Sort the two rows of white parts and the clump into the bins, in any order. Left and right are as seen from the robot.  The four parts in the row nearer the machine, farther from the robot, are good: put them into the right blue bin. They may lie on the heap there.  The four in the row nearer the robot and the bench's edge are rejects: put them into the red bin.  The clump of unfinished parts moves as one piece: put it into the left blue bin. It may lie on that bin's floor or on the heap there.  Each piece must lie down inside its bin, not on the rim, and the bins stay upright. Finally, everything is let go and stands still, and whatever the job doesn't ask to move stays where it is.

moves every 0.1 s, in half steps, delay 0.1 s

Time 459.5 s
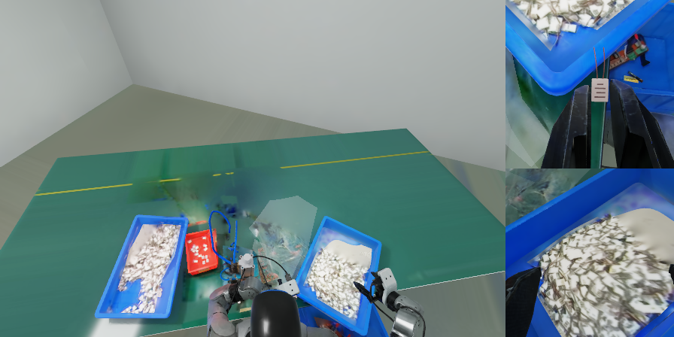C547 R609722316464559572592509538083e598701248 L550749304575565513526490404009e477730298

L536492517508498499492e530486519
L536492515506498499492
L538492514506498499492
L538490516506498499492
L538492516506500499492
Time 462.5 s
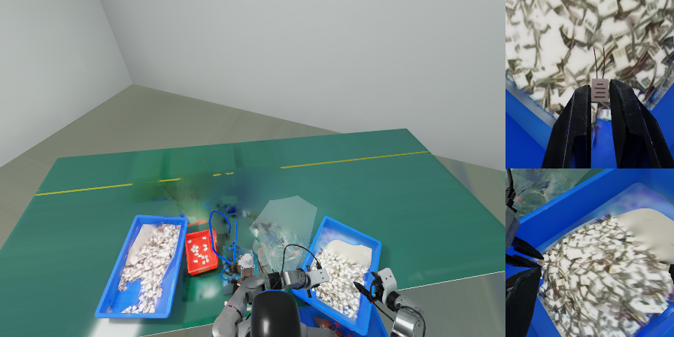C547 R609722316464559572592509538083e598701248 L578760321566574513516503401009e506715303

L513494505504504500492
L513494507504504498492
L515492505504506498492
L515492507504506500492
L513494505504506500492
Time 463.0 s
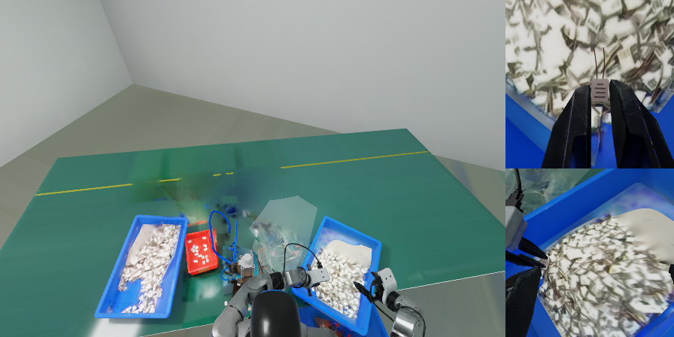C547 R609722316464559572592509538083e598701248 L579762322566575512514503401009e508714302

L513496505504506500492
L513494505506506499492
L513494507506506499492
L513494507504504500492
L511492505
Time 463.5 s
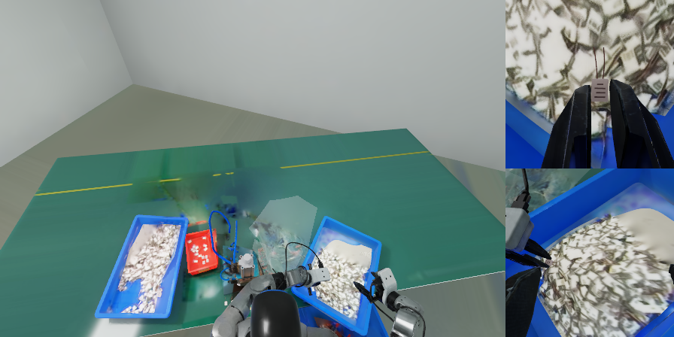C547 R609722316464559572592509538083e598701248 L580763323565575510512504401009e510713301

L510490503
L508490501506504497492
L508490503506504497492
L510488499504504498492
L510488497
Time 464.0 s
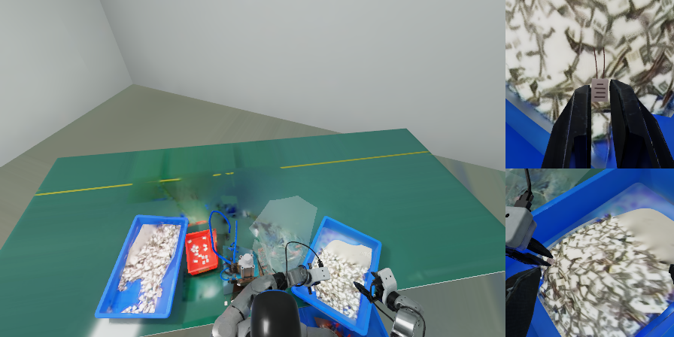C547 R609722316464559572592509538083e598701248 L580764323565575510512504401009e511713301

L510488497
L510488499
L510488499
L510488499
L510486499504504498492
L510486499504502498492
